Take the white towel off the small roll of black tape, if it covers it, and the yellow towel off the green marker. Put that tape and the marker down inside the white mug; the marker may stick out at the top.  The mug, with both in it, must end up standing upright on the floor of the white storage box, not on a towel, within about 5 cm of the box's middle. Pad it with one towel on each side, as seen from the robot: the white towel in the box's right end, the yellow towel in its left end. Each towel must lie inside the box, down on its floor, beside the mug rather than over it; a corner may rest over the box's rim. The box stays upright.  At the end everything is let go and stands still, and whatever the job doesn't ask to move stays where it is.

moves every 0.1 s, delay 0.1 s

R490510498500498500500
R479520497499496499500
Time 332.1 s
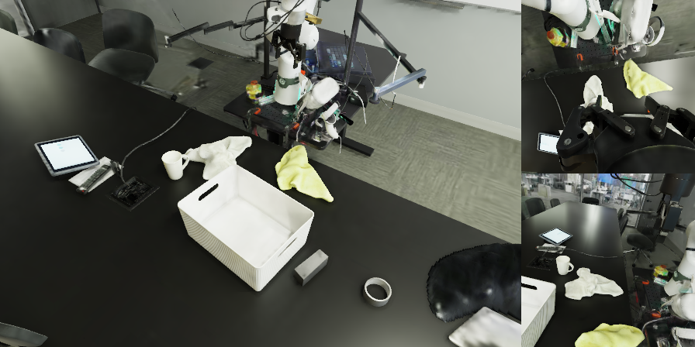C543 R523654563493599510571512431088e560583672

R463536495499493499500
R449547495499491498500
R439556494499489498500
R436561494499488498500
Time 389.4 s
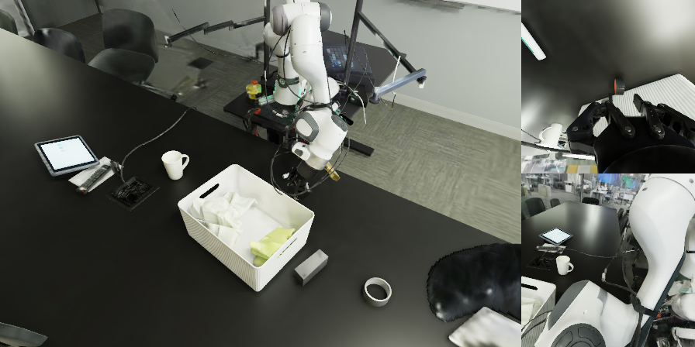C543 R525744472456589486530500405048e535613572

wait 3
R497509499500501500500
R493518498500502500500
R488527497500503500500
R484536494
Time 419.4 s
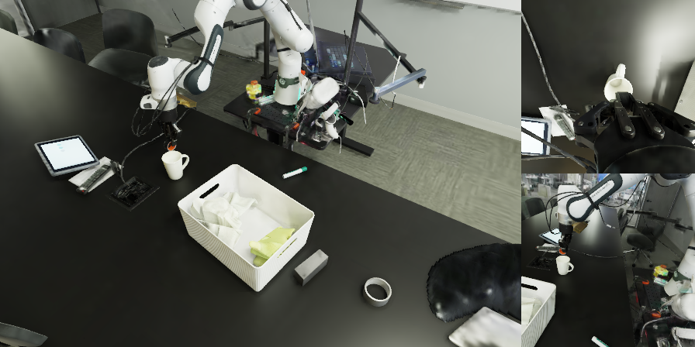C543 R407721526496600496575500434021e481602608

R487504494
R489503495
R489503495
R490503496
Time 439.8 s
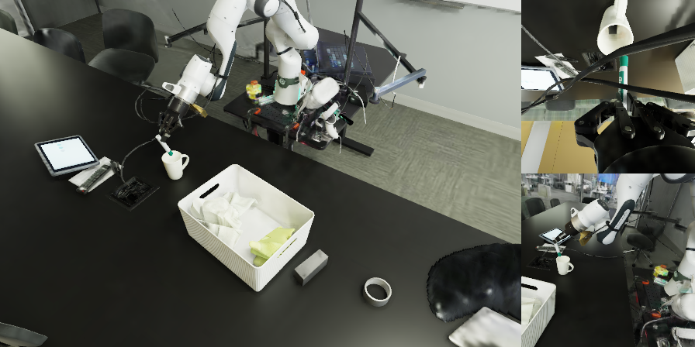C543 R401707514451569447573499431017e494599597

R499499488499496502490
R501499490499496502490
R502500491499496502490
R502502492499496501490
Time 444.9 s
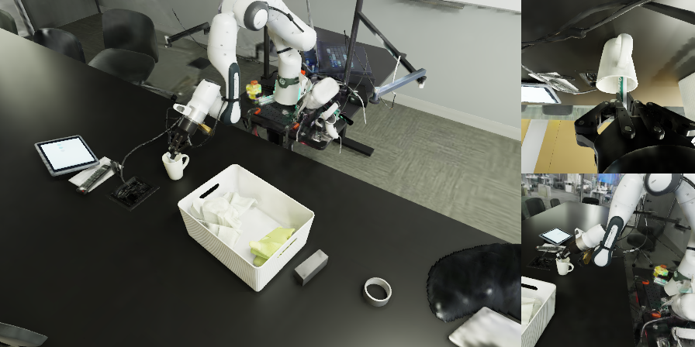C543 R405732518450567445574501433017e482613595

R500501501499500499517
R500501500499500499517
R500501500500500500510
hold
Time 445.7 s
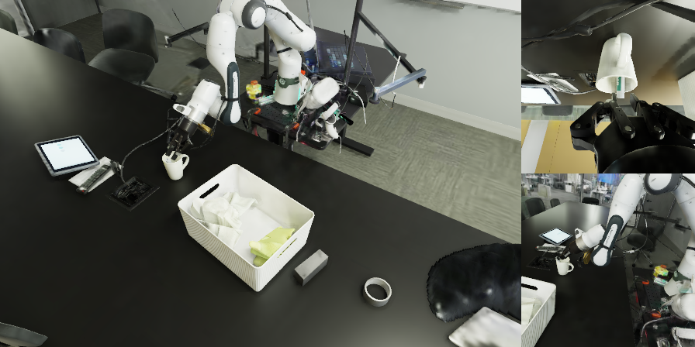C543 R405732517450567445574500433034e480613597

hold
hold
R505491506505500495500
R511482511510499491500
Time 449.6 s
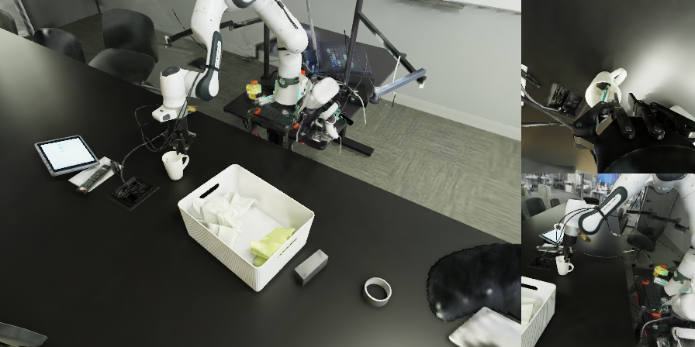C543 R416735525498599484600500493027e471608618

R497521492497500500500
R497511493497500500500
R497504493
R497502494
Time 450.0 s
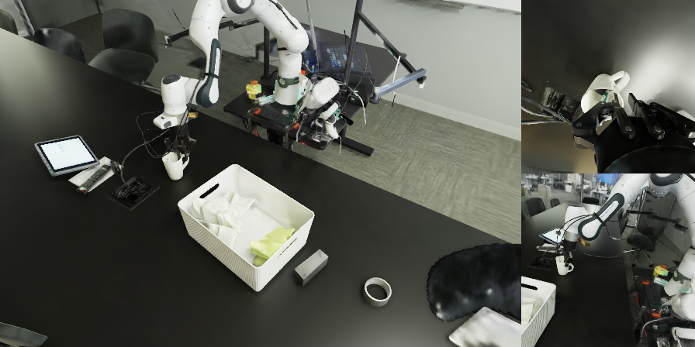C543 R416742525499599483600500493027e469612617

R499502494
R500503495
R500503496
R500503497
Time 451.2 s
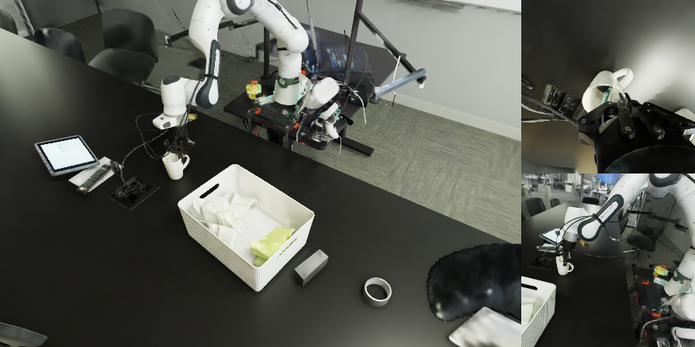C543 R415742523498598481600500493007e468613617

R502500501500500499493
R502500501500500499493
R502500501
R502500501
R502500501
R502500501
R502500501
R502501501
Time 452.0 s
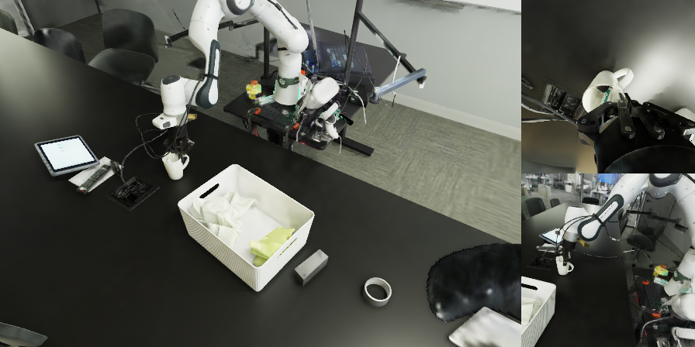C543 R414742523498598481600500493007e468613617

R503501501
R503501501
R503501501
R503501501
R503501501
R502501501
R502501501
R502501501
R502495501
R502490501
R501486502
R500482502
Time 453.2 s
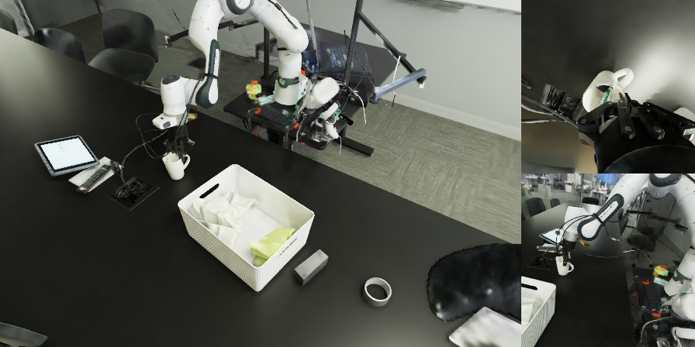C543 R415741522499598481600499493007e468613617

R498483502
R496484502
R495485502
R494486502
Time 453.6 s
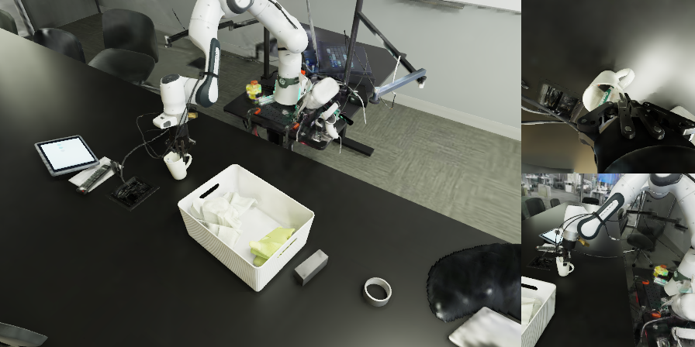C543 R417741522501598481600498493006e468613618

R494486503
R494487502
R494489502
R496492501
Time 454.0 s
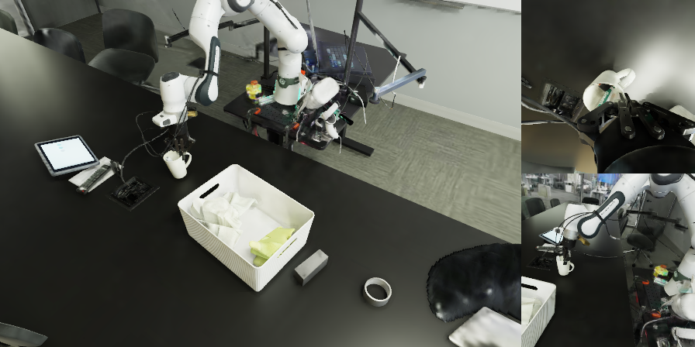C543 R416738523500598481600498493006e469611618

R497497500
R499500500
R499502500
R499503500
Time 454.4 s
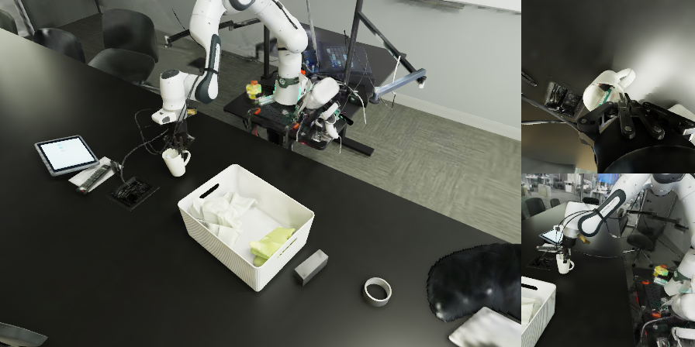C543 R415736523499598481600500493006e470610618

R498502499
R498502499
R498501499
R499501498
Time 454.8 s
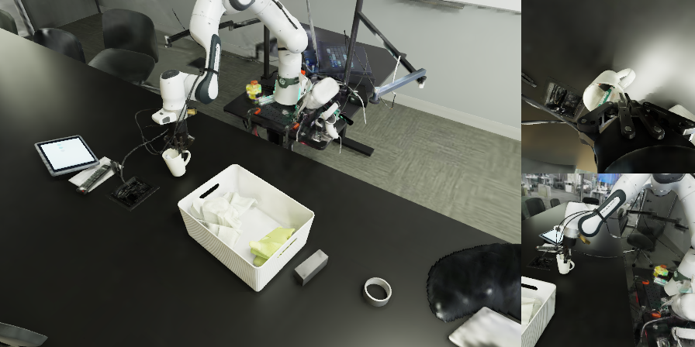C543 R415737524499598481600500493006e470610618

R499501498
R499501498
R499501498
R499501498
R499501498
R499501498
R499501498
R499501498
R499501497
R501487495500500501494
R504474493
R507453491500500503494
R511435490501500503494
R515423492502500504494
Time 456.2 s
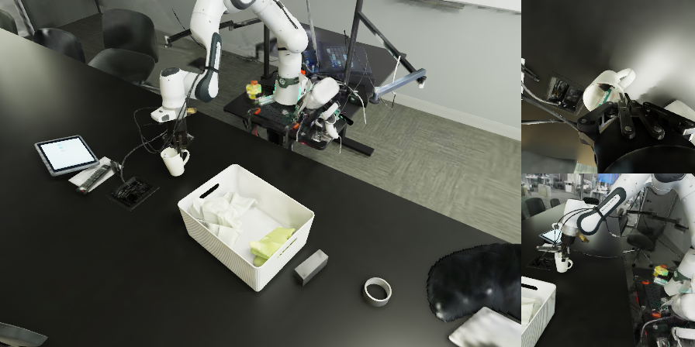C543 R415731520497598479600501493006e472607618

R519419496503501503494
R524422496504501503494
R529428496504502503494
R537439489504502503494
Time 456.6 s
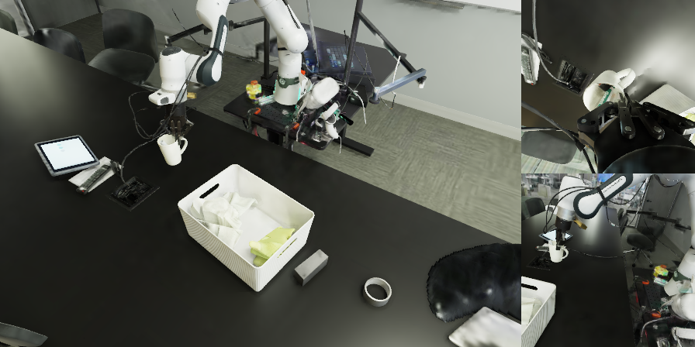C543 R419708513494597478600505494006e480598618

R543448482504502503494
R550461473504503502494
R554471466503503502494
R555481460503503501494
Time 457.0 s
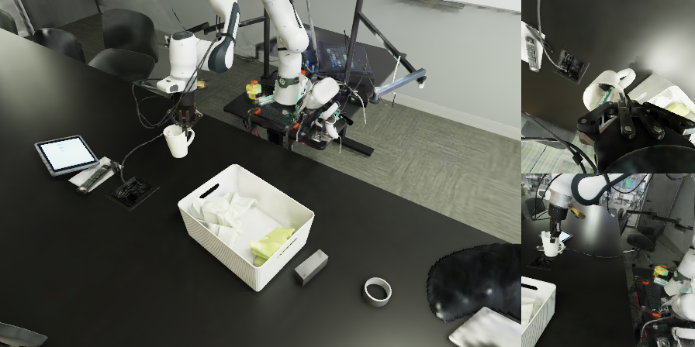C543 R431693503491597479600508495006e489591617

R553488457503503501494
R549493455503503502494
R545497453503503502494e508512468
R543500451503503502494e506517464
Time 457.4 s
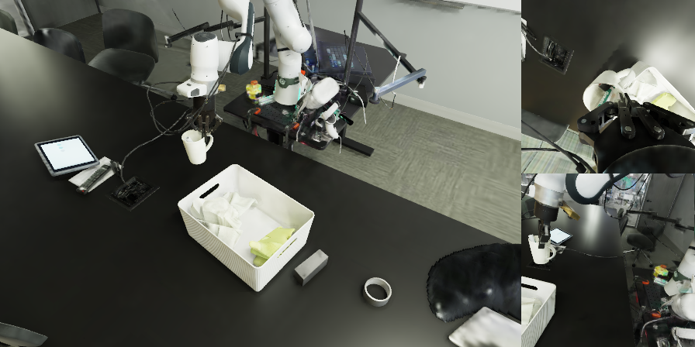C543 R451689489491597479600508495006e494591610

R542502449503503502494
R541503447503503503494
R540503446502503503494
R539503446502503502494
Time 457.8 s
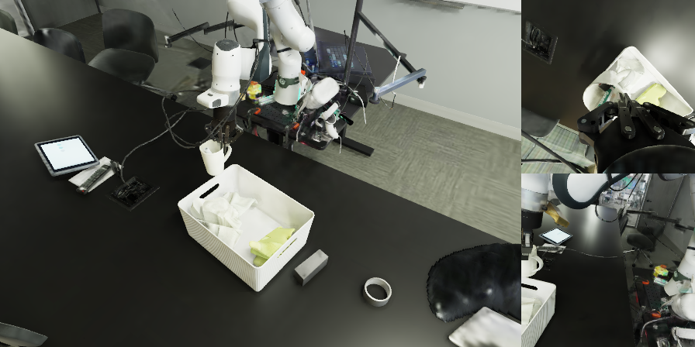C543 R469689473490597480599509496006e498596599

R539503445502503502494
R538503445502504502494
R538504443502504503494
R537507443502504503494
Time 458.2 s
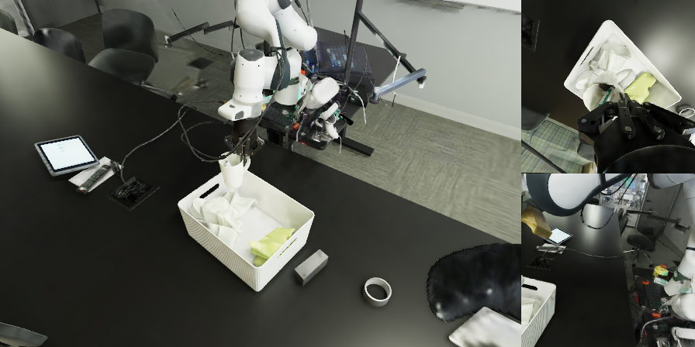C543 R486689457490597480599509496006e502604588

R536511444502504503494
R525528454502505502494
R513545463502505502494
R497558478502505502494
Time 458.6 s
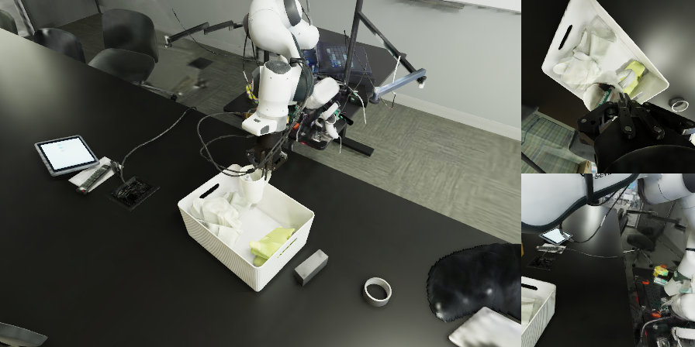C543 R503691442489597480599510497006e510616575

R486565489502505502494
R480555495501505502494
R480542497500505503494
R483523498500504503494
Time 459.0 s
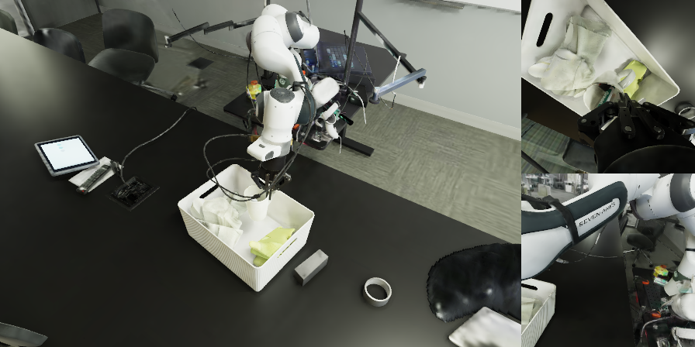C543 R504709438490598482599510497006e512627569

R486509498500504503494
R488501499500504503494
R488500499500504503494
R488501501500504503494
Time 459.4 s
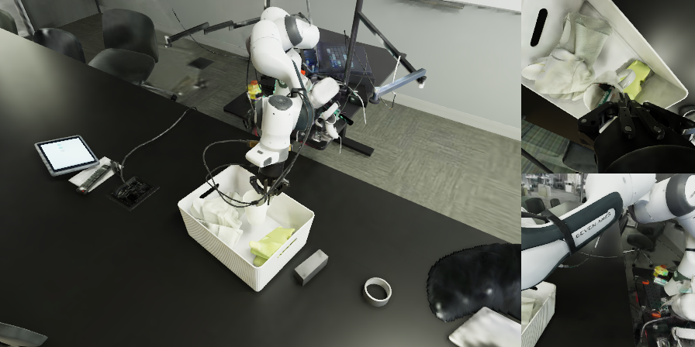C543 R504712437490598482599510496006e511630568

R487503502500504503494
R489504502501503502494
R492504502
R495503502
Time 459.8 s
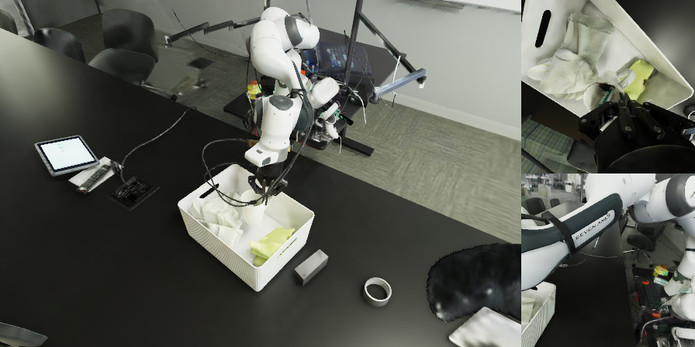C543 R501713437487597482599512493006e511630568

R497501502
hold
R501498501
R502499501
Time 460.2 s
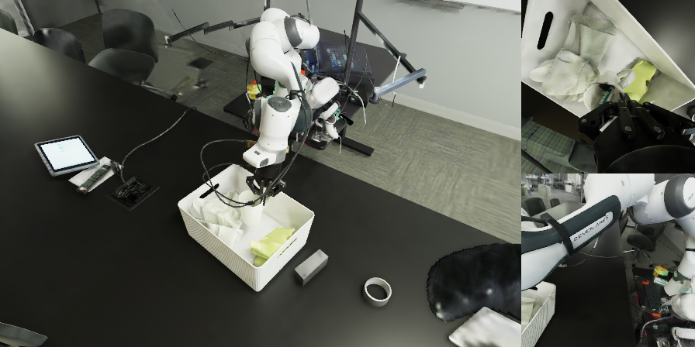C543 R500713437486597482599513492006e511631568

R502499501
R503499501
R503499501
R502500501
hold
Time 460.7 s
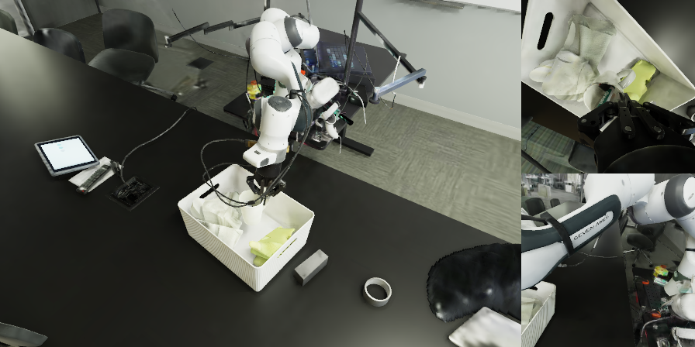C543 R500713437487598483599512493006e511631568

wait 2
R500512501
R500523500502500498494
R501536500
R500544499
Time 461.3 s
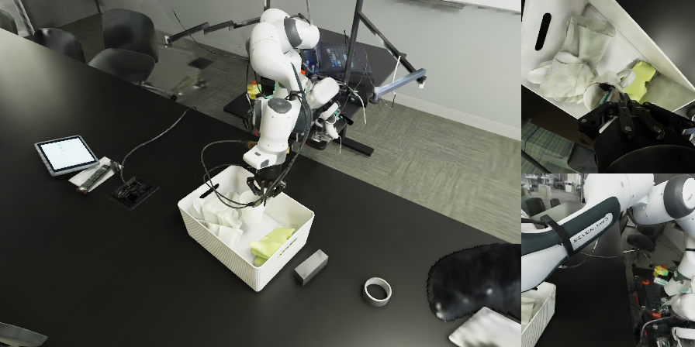C543 R501716438487598484599512493006e511632567

R500547496
R499547493
R498540491
R497534491497499501494
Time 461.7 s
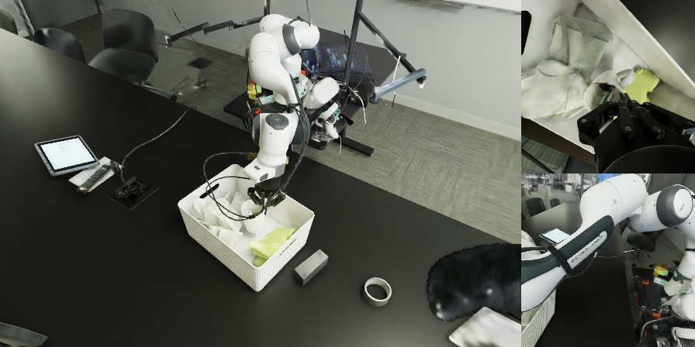C543 R501730440490599487599510493006e510639566

R497527490497500502494
R497522490497500502494
R497518490497500502494
R498517491497499503494
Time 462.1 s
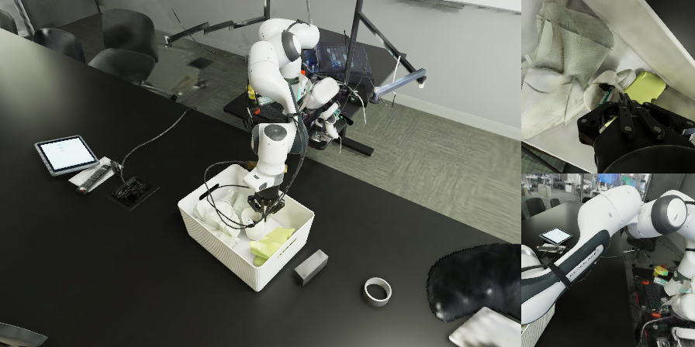C543 R501738440490599487599509493006e510644565

R497512491497499503494
R497508492498499503494
R497505493498500502494
R497505493
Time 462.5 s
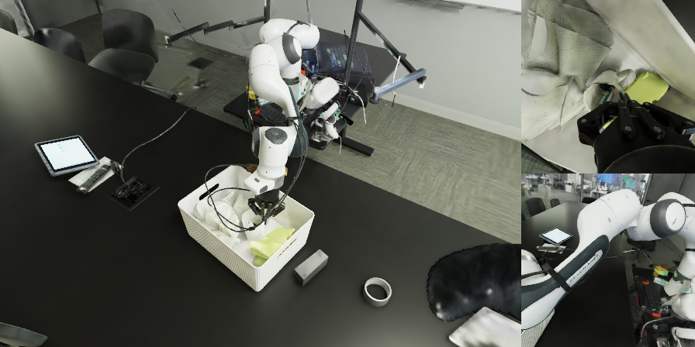C543 R501741439490598486599509493006e511646565

R497505494
R497505494
R498505495
R499505496
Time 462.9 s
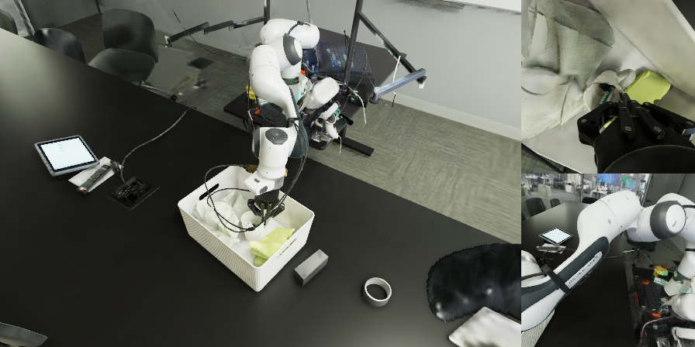C543 R501741438489598485599510493006e512647564

R500504498
R500504500
R500503501
R500503502
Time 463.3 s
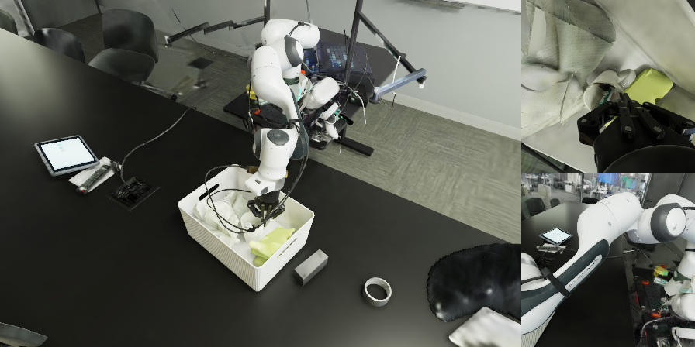C543 R501741437487598484599512493006e513648564

R501503502
R501503502
R501503502500500499522
R501503502500500499522
R501503502500500499521
R502501503501500499513
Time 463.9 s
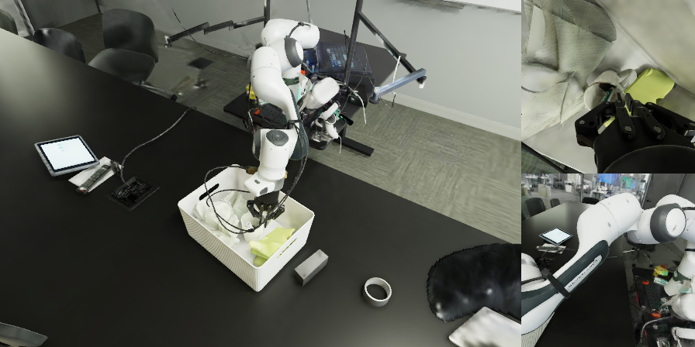C543 R500742437488598484599511493020e512648564

R502498502
R502496501
R502496501
R502496501
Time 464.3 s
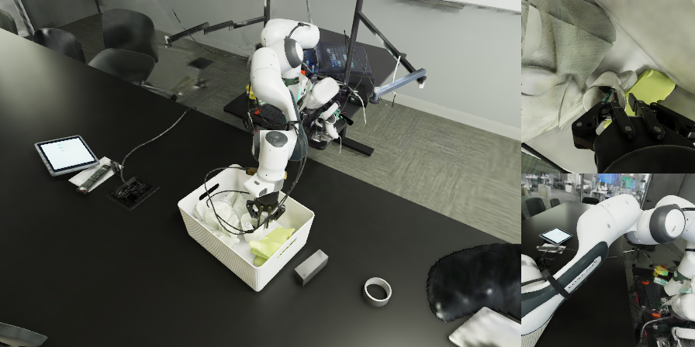C543 R500743437488598484599511493028e512649564

R502496501
R502496501
R501496502
R501497502
R500486503
R500474502
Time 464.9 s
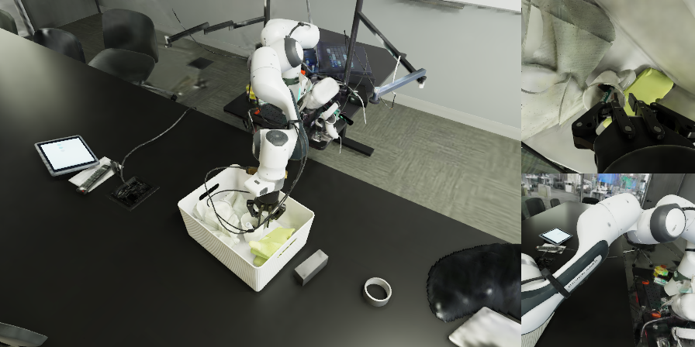C543 R501742437488598484599511493028e512648564

R501452504500503500500
R503435506500505499500
R508427514501517497500
R512425522501527496500
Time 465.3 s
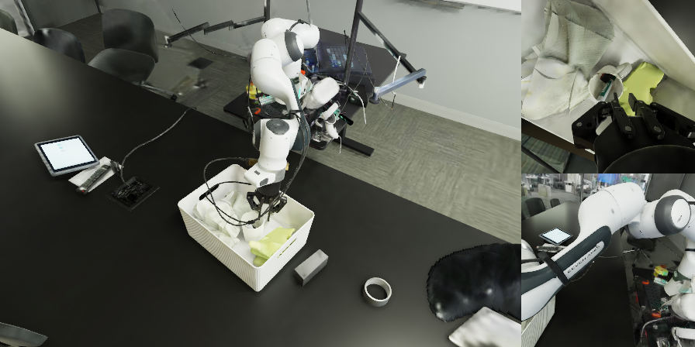C543 R501728436489598483599510490028e513641565

R516432528501535495500
R518439531501539495500
R516450531501537495500
R512458529501534496500
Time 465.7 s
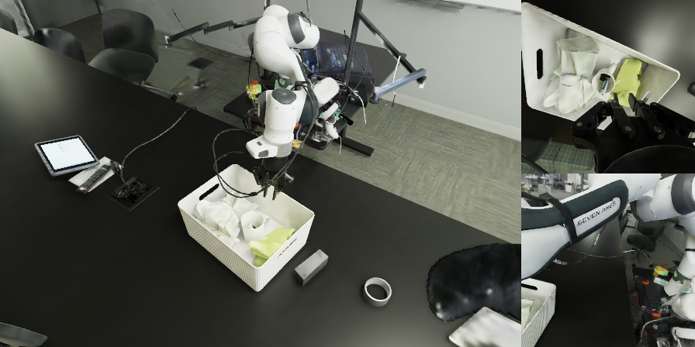C543 R507705440490599487591503459028e514626569

R507471524501527497500
R503480519500522498500
R500491513500514499500
R498499509500509500500
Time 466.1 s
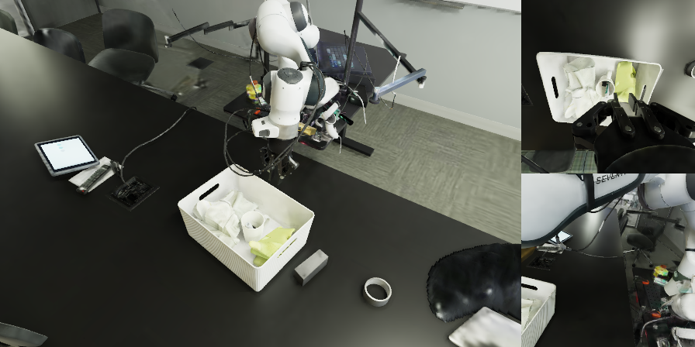C543 R511694446491599489578500438028e515618572

R497503507500506500500
R496504505500504501500
R496503504500503501500
R497502503500503501500
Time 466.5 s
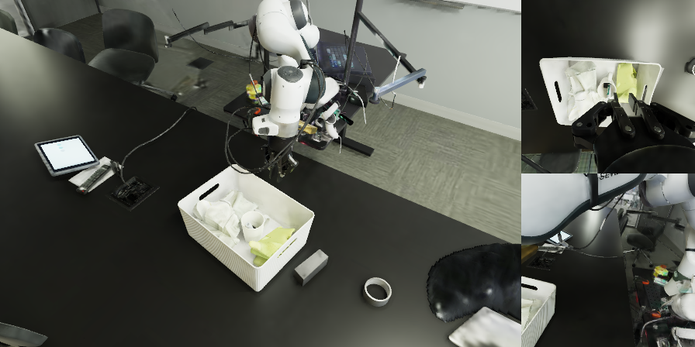C543 R511694447491599490576500435028e514616573

R497501502
R497500500
R498500499
R499500498
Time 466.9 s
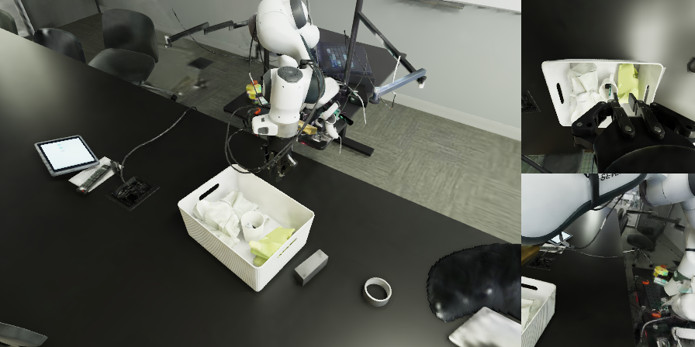C543 R510694448491599491574501433028e514615574

hold
R500501498
R500501498
hold
